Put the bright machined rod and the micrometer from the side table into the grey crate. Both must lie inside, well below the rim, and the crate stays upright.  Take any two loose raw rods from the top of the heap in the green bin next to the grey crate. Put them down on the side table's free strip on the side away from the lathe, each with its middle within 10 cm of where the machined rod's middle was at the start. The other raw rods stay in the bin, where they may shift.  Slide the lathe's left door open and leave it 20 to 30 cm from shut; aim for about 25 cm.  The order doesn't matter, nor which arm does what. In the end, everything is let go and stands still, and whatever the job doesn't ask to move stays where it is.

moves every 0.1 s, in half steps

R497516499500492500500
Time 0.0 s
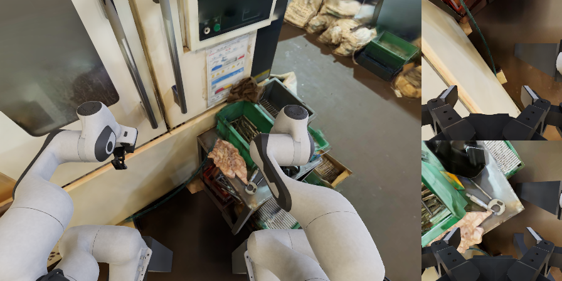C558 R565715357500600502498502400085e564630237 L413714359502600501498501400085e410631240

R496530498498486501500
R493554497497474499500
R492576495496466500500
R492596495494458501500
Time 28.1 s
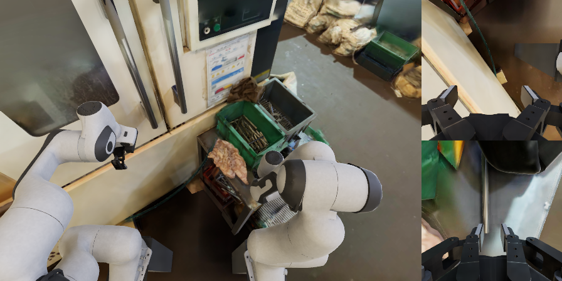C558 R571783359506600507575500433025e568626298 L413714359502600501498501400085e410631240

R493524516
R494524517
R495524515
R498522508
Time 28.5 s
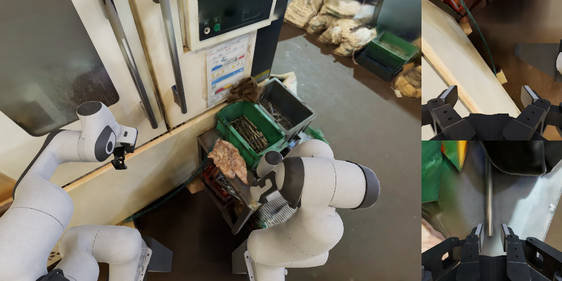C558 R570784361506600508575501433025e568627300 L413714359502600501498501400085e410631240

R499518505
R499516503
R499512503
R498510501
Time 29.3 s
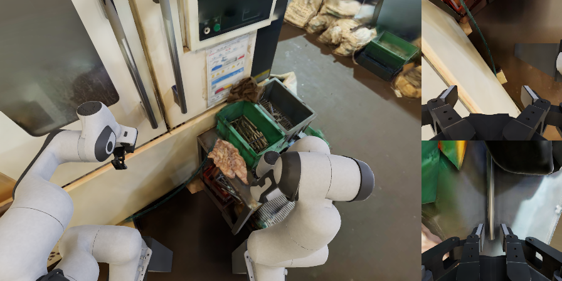C558 R570787362505600507574501433016e568628304 L413714359502600501498501400085e410631240

R500496500500500500477
R502496499500500500491
R502498499500500500490
R502498499500500500490
R502498499
R502498499
R502498499
R502498499
R502498499
R502498499
R502498499
R502498499
R501498497
R499498498
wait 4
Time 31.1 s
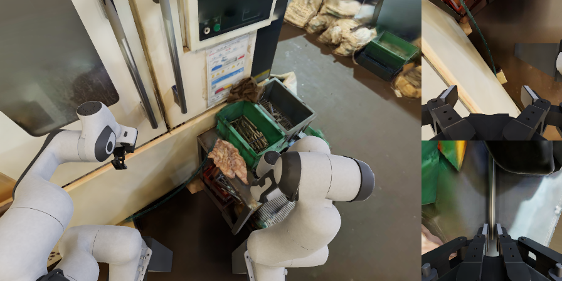C558 R570787362505600507574501433010e568628304 L413714359502600501498501400085e410631240

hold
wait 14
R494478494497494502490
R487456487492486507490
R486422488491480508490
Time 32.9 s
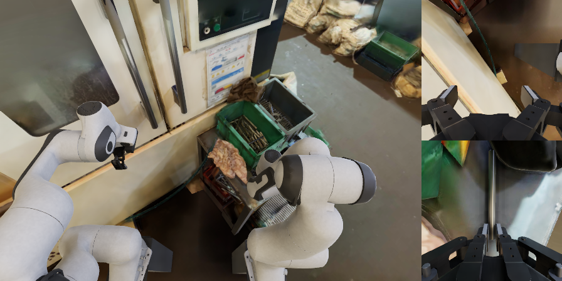C558 R569785361503600504577500436010e567627300 L413714359502600501498501400085e410631240

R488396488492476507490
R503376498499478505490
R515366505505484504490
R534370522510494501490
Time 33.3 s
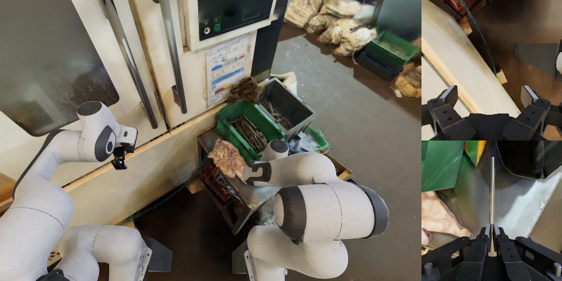C558 R569768361500600501584501445003e562622280 L413714359502600501498501400085e410631240

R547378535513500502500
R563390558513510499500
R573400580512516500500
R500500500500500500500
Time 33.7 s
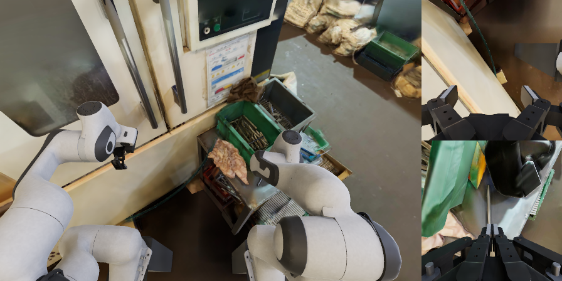C558 R577752367502600509582504442001e560622265 L413714359502600501498501400085e410631240

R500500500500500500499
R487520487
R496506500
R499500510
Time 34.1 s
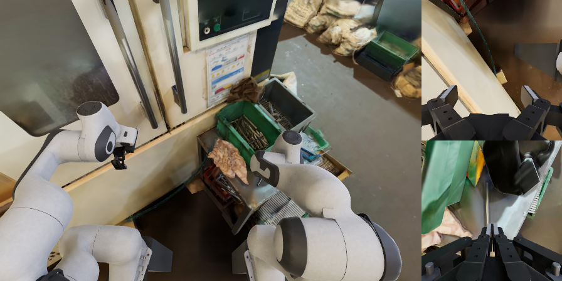C558 R576753364501600507582503443001e560622265 L413714359502600501498501400085e410631240

R499498510
R499498510
R501522509504500502523
R504544507505500504523
R503574505507498508523
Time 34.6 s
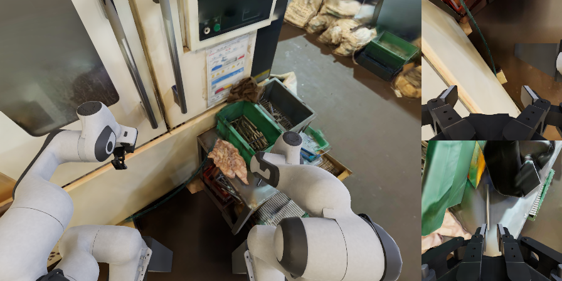C558 R576754365501600509582504443020e561622266 L413714359502600501498501400085e410631240

R503600505503498510510
R501594506502498511500
R499592510500500507500
R496584516
